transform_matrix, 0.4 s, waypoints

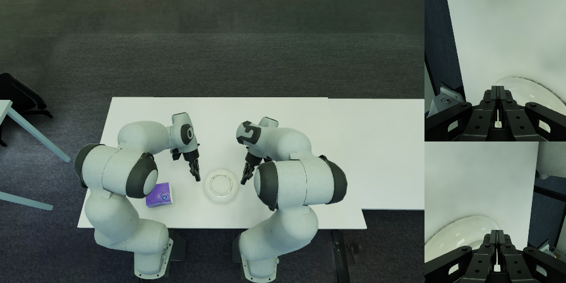R 278 -178 98, -63 31 -72, -74 4 67, 1. L 290 49 96, -65 -24 -72, 75 -3 -67, 1. Camera -88 -39 1172, 48 2 -88, 3 -100 0
right matrix: -0.231 -0.744 -0.627 0.278 -0.951 0.036 0.308 -0.178 -0.206 0.667 -0.716 0.098; gripper: 0.001
left matrix: -0.139 0.746 -0.652 0.290 0.969 -0.032 -0.244 0.049 -0.203 -0.666 -0.718 0.096; gripper: 0.001

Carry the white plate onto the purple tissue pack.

right matrix: -0.230 -0.744 -0.627 0.279 -0.951 0.034 0.307 -0.183 -0.207 0.667 -0.716 0.096; gripper: 0.000
left matrix: -0.135 0.745 -0.654 0.291 0.969 -0.038 -0.244 0.044 -0.207 -0.666 -0.716 0.096; gripper: 0.000
